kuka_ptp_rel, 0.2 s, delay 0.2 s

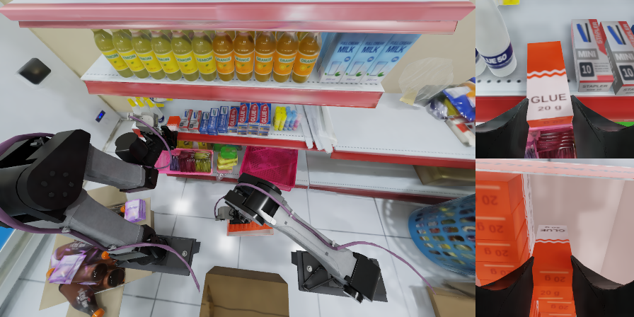R joints 59 169 72 21 -11 -38, 161 26 91, -5 30 -95, 99 15 -1, 35. L joints 15 105 23 72 16 2, 408 331 482, 99 -3 -16, -2 -100 1, 40. Camera 58 4 976, 45 8 -89, 10 -99 -4

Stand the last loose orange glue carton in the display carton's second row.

R: GRIP(28.9)
L: PTP_REL {A1 -0.06, A2 -0.37, A3 0.02, A4 -0.65, A5 -0.11, A6 0.07}
L: GRIP(33.9)
